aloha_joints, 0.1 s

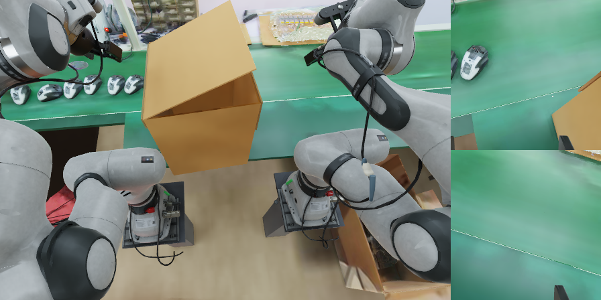R joints 4 -67 -12 -166 -7 126 -18, 337 -330 363, 45 8 -89, 28 -96 5, 84. L joints 1 -64 9 -155 -2 116 22, 334 340 430, 44 -13 -89, -25 -97 1, 84. Camera -259 38 965, 43 -4 -90, -9 -100 0
[0.020, -1.116, 0.161, -2.704, -0.042, 2.029, 0.377, 0.94, 0.077, -1.164, -0.216, -2.896, -0.120, 2.196, -0.315, 0.94]

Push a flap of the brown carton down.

[-0.072, -1.103, 0.186, -2.587, -0.073, 1.897, 0.465, 0.88, 0.158, -1.239, -0.247, -2.924, -0.108, 2.157, -0.429, 0.87]
